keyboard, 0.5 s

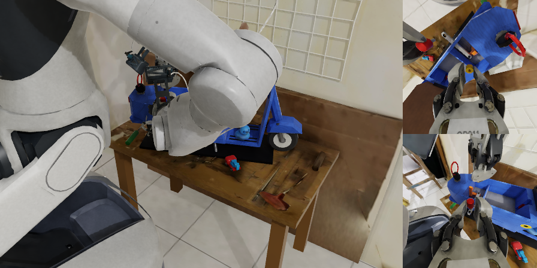R -107 489 908, -21 20 96, 98 0 22, 15. L -104 483 1006, -3 100 -2, -58 0 82, 18. Camera 684, 0 55 84, 100 0 0

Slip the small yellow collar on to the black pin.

R> a4 f10 w6 x15 L> d7 f21 w1 e5 x14
